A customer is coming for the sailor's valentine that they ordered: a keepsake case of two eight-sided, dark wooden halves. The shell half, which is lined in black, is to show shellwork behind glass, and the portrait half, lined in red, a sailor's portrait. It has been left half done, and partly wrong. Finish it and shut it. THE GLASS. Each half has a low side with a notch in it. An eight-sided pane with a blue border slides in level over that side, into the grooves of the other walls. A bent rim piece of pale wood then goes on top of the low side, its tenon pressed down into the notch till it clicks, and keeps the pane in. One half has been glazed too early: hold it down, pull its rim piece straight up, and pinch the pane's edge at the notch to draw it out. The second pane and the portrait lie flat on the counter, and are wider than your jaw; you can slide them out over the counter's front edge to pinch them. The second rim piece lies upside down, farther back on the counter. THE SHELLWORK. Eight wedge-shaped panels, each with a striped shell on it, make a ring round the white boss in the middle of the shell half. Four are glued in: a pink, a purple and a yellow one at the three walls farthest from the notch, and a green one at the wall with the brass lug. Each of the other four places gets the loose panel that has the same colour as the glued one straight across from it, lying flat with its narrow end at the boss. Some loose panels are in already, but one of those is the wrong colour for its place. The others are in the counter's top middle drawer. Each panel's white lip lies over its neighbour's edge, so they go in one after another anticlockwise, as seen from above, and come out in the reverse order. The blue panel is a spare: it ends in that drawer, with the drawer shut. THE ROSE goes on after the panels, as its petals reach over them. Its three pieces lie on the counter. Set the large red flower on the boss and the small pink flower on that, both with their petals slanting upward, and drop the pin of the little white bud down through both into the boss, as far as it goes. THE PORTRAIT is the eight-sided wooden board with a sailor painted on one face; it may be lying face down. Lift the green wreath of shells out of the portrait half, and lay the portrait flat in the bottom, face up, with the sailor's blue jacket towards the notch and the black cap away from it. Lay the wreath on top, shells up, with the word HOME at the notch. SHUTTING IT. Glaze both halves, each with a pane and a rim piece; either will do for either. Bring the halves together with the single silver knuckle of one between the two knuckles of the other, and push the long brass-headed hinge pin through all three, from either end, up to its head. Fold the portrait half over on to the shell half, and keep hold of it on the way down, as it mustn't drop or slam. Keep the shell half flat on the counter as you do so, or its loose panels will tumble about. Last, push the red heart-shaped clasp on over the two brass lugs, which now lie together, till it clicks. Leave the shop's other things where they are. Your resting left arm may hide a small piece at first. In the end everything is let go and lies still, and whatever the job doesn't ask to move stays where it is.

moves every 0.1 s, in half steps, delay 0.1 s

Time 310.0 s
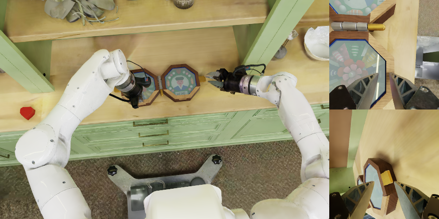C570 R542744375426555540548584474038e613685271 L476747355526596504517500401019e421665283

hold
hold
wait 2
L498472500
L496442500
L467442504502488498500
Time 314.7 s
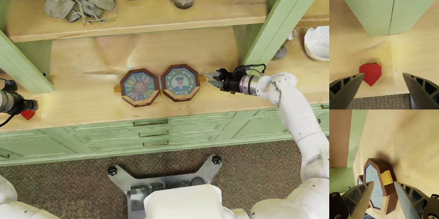C570 R542744375426555540548584474038e613685271 L363742343500597525600500500066e395658254

L476506501502490500500
L480502502502492498500
L484500502502494498500e505490513
L486500502500496500500
L482498502500496502500
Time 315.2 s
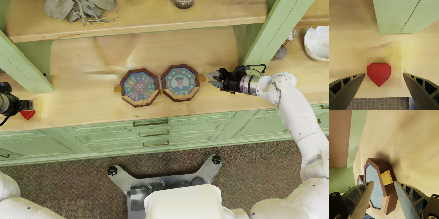C570 R542744375426555540548584474038e613685271 L358744342499597525600499506066e397658257

L485498504502494500500
L488500503502494500500
L492500503
L500496504
L502496504
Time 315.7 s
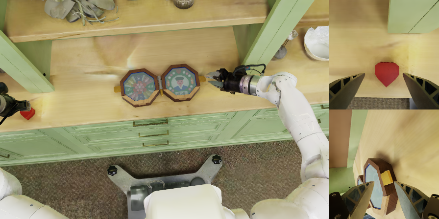C570 R542744375426555540548584474038e613685271 L355744342497597525599500510066e398658259

L502496504
L500496504
L500496504
L500496504
L502496504
L502498504
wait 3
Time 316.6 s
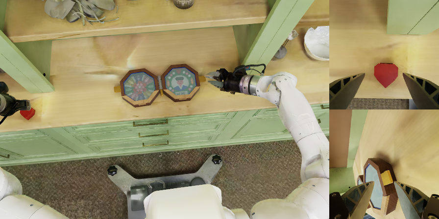C570 R542744375426555540548584474038e613686271 L355744343498597526599500510066e398658259

hold
R487508507500502502500
R479516512
R477516510
R483512510
R485510510
R485510508
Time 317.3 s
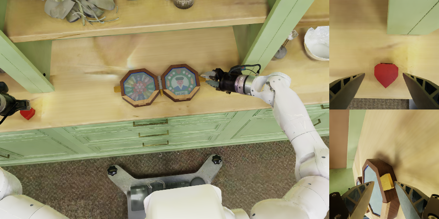C570 R538747377426554540547584474038e611688273 L355744343498597526599500510066e398658259

R489506507e497492512
R491506507e499490512
R493508507
R491508507
R489506505
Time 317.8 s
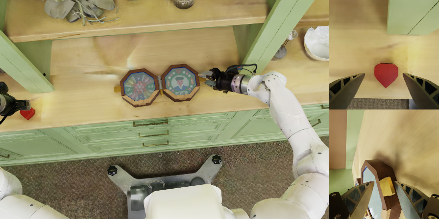C570 R535749378426554540547584474038e609687275 L355744343497597526599500510066e398658259

R496502504
hold
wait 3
R502484500506502501493
R504468498514502502493
R504452496520502502489
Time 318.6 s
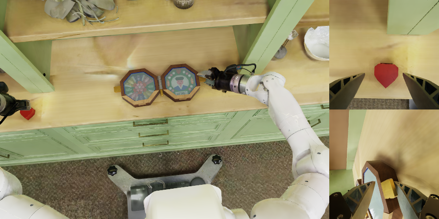C570 R535748379427553543547585476034e610687274 L355744343497597526599500510066e398658259

R498438498524502503492
R490428497527502495490
R482422496528504487493
R472418497526504483493
R464422494526502479500
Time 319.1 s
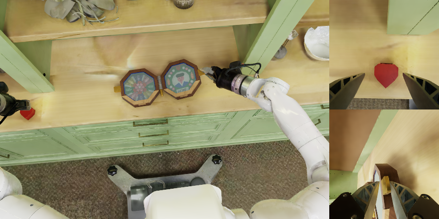C570 R535733380432548556553585492019e617683267 L355744343497597526599500510066e398658259

R456426493523504474500
R451428493521504470500
R442426494524502468500
R438432493524502468500
R433440491521500470500
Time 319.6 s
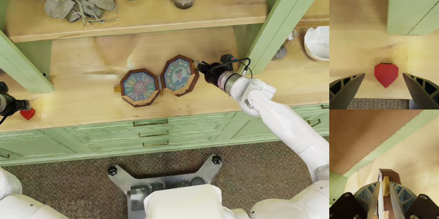C570 R527719380451552570575566503017e617680269 L355744343497597526599500510066e398658259

R429444490521500470500
R431454490522502468500e442530552
R429458488520502468500e434530555
R427468486519500470500
R427470488522498468500
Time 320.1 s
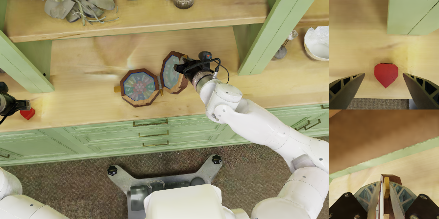C570 R514708379471550581592539508017e604685282 L355744343497597526599500510066e398658259

R429480486520498466500
R431482488520498468500
R431490490520498468500
R433494491520498466500
R431500488520494464500
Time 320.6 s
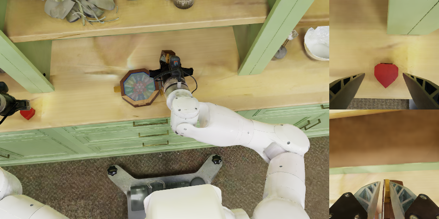C570 R498703378485540590599508512017e585688293 L355744343497597526599500510066e398658259

R431504490518490464500
R435510491516488464500e439512507
R437512491516486466500e445516502
R439526489512486467500
R441528489512486465500
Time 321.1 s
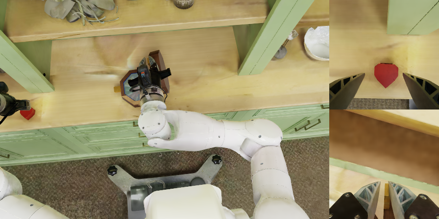C570 R482703375487529595595475521017e569689297 L355744343497597526599500510066e398658259

R443524492512484463500
R444528494512482463500e464506498
R448530496510480465500e470506497
R453542493506482466500
R456540495506480464500
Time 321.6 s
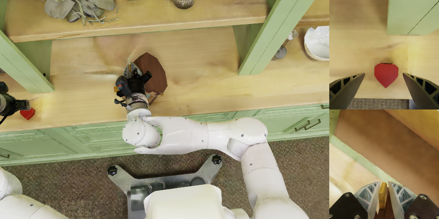C570 R466711373480525595577445531017e560688298 L355744343497597526599500510066e398658259

R458538497506480464500
R462538500504480464505
R464540500504480464505
R470540503504482464500
R472542503502484464500
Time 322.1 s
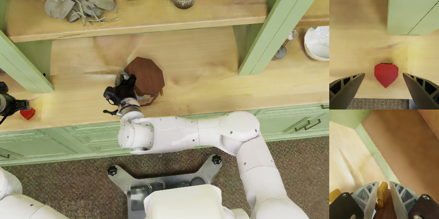C570 R455722371470531590549424542021e553682301 L355744343498597526599500510066e398658259

R477538504502488466500
R483532504503490472500e461458510
R491516505504494484500e473462509
R495508508504496486500
R493512505502496484500
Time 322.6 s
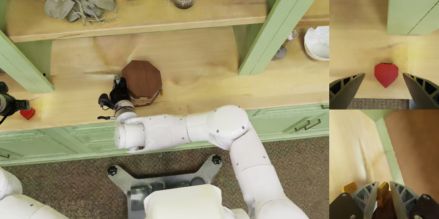C570 R450732371469538587526415546021e545674303 L355744343498597526599500510066e398658259

R494516503502496484500
R497506506503498492500
R497504506503498494500e479470504
R498506504501498492500e475464503
R497498508505498490500
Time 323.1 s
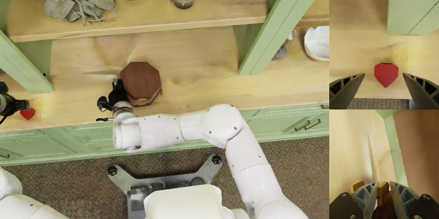C570 R449737370471542586517414548022e541671303 L355744343498597526599500510066e398658259

R497504508503498490500
R498510504501498490500
R498502504503498494500e482478498
R500496504e486480500
R499488508
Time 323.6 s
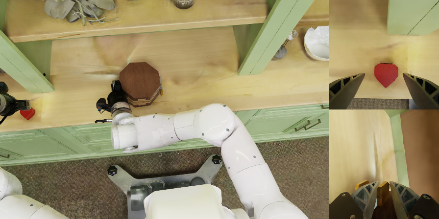C570 R448739370472544585510413548022e536667302 L355744343498597526599500510066e398658259

R499492506
R502494504
R502494504
R500496504
R500496502
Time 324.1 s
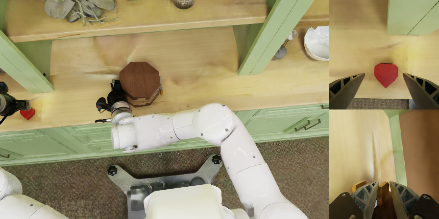C570 R448738371472543586510412547022e536666302 L355744343498597526599500510066e398658259

hold
hold
hold
hold
R500506500498498496500
R498512498499498492500
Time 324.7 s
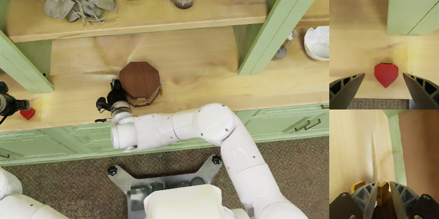C570 R448738371472543586509412547022e535666302 L355744343497597526599500510066e398658259

R498510498501498492500
R498512498499498492500
R498514496499498490500e479482494
R498510498501498492500e479480494
R498508500501496492500
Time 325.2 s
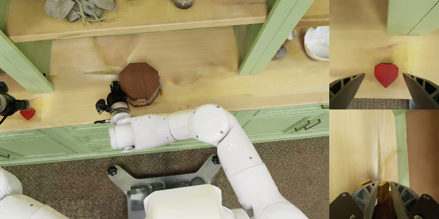C570 R447741370474545585503412548022e532664301 L355744343497597526599500510066e398658259

R498510500499496492500
R498512500499498490500
R498512500501498490500
R498512498501496490500
R498514496499496490500
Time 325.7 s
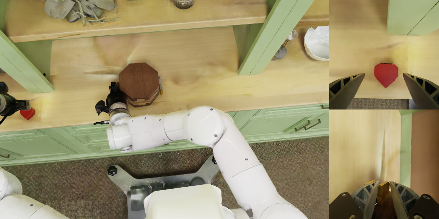C570 R447744370475547584495412548022e529662300 L355744343497597526599500510066e398658259

R500510498
R500510496
R500510496
R500510496
R503510494
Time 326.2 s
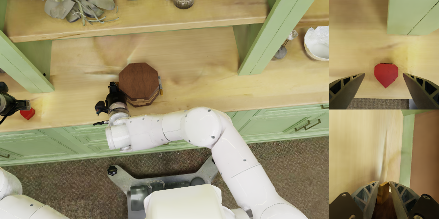C570 R447744370476548584492412547022e528662300 L355744343497597526599500510066e398658259

R503510494
R501510494
R500508496
R500500500500500500500
R500500500500500500505
R500500500500500500505
R500500498
R502500496
R502500496
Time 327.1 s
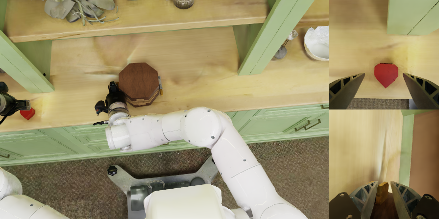C570 R447743371475547585491412547025e527662300 L355744343497597526599500510066e398658259

hold
R503502494
R503504488
R504504486
R502504486
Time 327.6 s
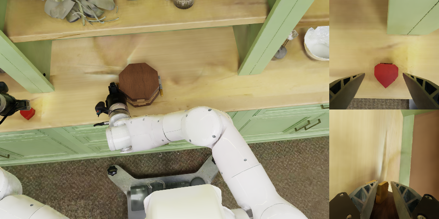C570 R447743369475547585491412547025e528661300 L355744343497597526599500510066e398658259

R502506486
R502506484e494492497
R502508484e492490497
R502508484
R500508482
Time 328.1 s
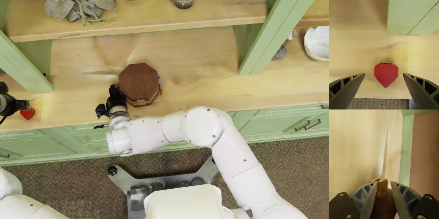C570 R448743367476547585492412546026e528661300 L355744343497597526599500510066e398658259

R500510480
R503510472
R506508466
R503508472e496490500
R500500482e492486497
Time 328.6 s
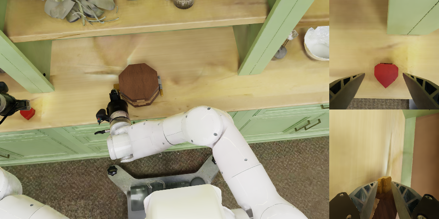C570 R449745362476548584492412548025e528661300 L355744343498597526599500510066e398658259

R499492488
R500496486
R502496486
R502496486
R502498484e492486497
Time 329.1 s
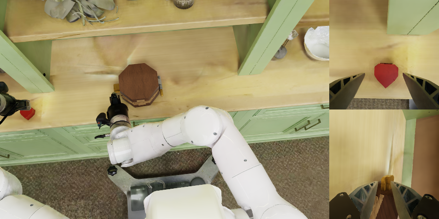C570 R449744358476548584491412547026e527659300 L355744343498597526599500510066e398658259

R501498488e490484497
R496494498
R498496502
hold
hold
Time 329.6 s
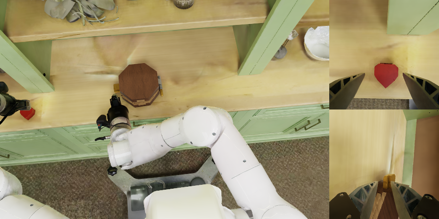C570 R449744356476548584491412547026e527658300 L355744343498597526599500510066e398658259

hold
L502512500
L502524502500502500500
L504532502
L504530502500504500500
L504522502
L502518500
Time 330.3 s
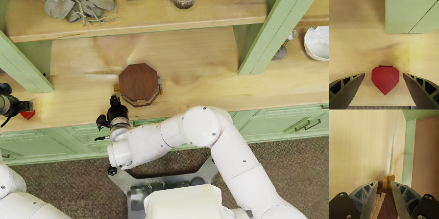C570 R449744356476548584491412547026e526658299 L356749344498596526600500508066e399661261

L502516500
L502516500
L502516502500502500500
L502512500
L502510498
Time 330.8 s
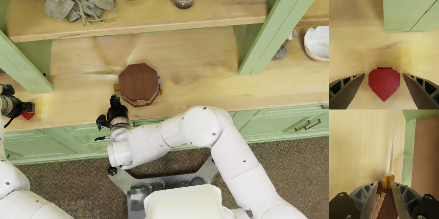C570 R449744356476548584491412547026e526658299 L356753344498596526600500507066e400662262

L500510498e507498511
L500508500500500500460e505496511
L496502498498500502460
L498498500498500500460
L500498500500500500460
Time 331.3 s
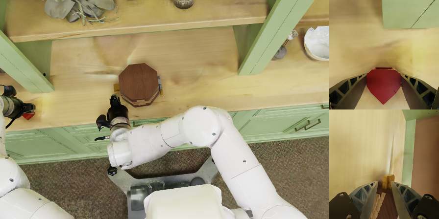C570 R449744356476548584491412547026e526658299 L356755344498597526600500507050e401662263

L498498502500500502460
L500498500500500500460
hold
hold
hold
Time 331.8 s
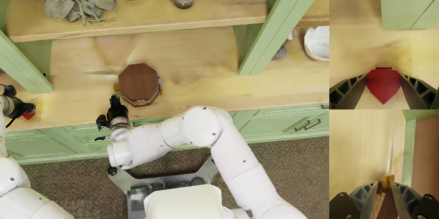C570 R449744356476548584491412547026e527657300 L356754344498597526600500507050e401661263

hold
R504468486 L500468500
R505436472 L500436500
R509426473495500506500 L528436499502516498490
R516434480491500509500 L559456494502530498490
R546454507478502522500e576420522 L591480492500546500490
R566472525464504534500e616418527 L612490492500556500490
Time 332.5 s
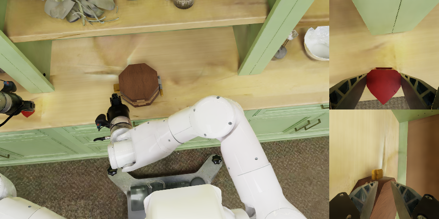C570 R452732352473551581497415553026e536648303 L364743343502597526600500492050e396655257

R586478546462506536489 L623496499500560498490
R586486542462506538489 L620496505500560500490
R586494540460506538485 L620496509500560500490
R588498540460506538490 L623496512500562500490
R590500544460508538491e638518473 L621498511500562500490
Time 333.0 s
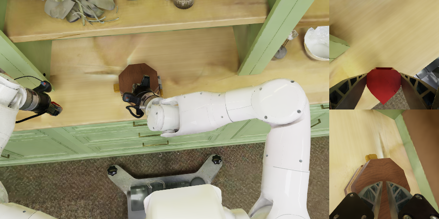C570 R471728361455565561524443579006e569637305 L393742344515597521582500442050e395652254

R588506544460508538500e622532467 L621498511500562500490
R586520546460508538500 L617498519498558500490
R584534543462508536500 L611496530498556500490
R576540539467508529500 L597496555500550500490
R565542529471506523500 L585498572500546500490
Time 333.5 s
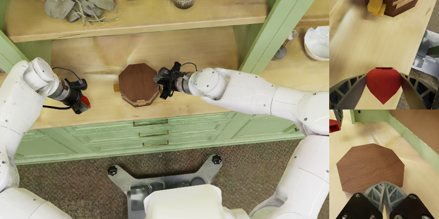C570 R491732370435565540540485590000e594643299 L422741350524597511541500409050e403650266

R540528518482504516500 L571508572500538502490
R529522515489504509500 L563514567500530502490
R510510503495502506500 L542532539498514500490
R504504502e506512497 L527546515
L512532499
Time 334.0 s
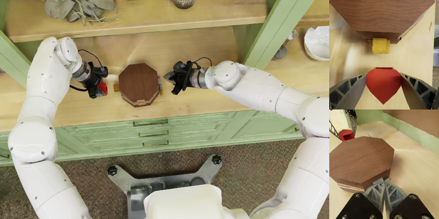C570 R498737374429562534544500590000e597649298 L436744364525597505517500401050e421654285

L508512499
R502502496
R502502496
L504502498
L504502498
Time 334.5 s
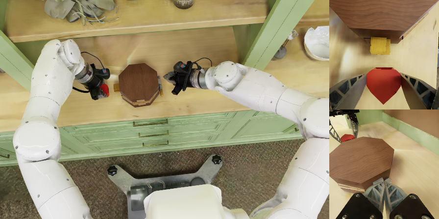C570 R498737374429562534544500590000e597650298 L437747364525597504517500401050e422656285

hold
hold
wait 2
L502492522512502501490
L505484543522502502490
L505478549526500501490
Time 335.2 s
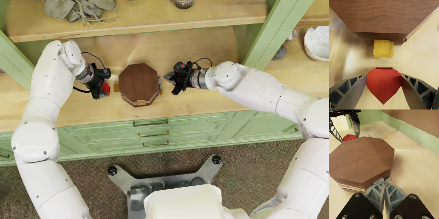C570 R498737374429562534544500590000e597650298 L438747367525596509516505401050e421655284

L504478551526500501490
L510486533516500502490
L520490518508500501490
L525494511
L525496507
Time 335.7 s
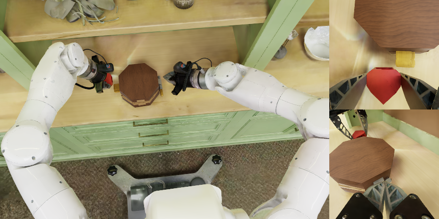C570 R498737374429562534544500590000e597650298 L441744376525594524517520403050e417654282

L518498500
L511496493
L509498489
L505498489
L491498489
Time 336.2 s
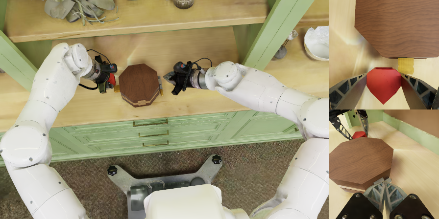C570 R498737374429562534544500590000e597650298 L444743375524594524517521404050e417653282

L477498491
L469500491
L467502492496500502490
L480506482488500501490
L492510479484498500490
